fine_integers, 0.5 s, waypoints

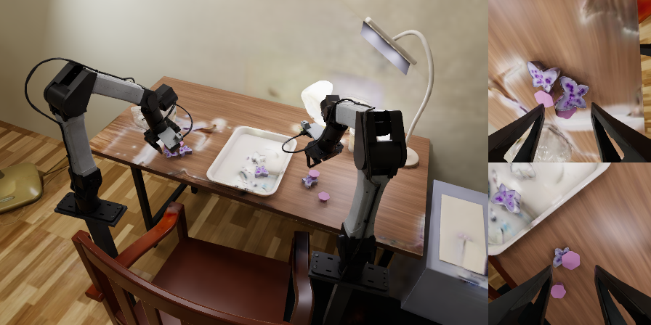R 327 -257 91, 19 21 -96, 76 -65 1, 59. L 313 275 44, 24 -10 -97, -83 49 -26, 68. Camera -608 -261 872, 72 20 -66, 27 -96 2
32710,-25676,9098,-27227,-12652,-3982,5911,31295,27471,4409,-14832,25702,-3180,6813

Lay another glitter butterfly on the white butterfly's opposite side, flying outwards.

32588,-25577,8901,-27158,-12589,-3850,5968,31076,27507,3342,-15038,25798,-2808,6866
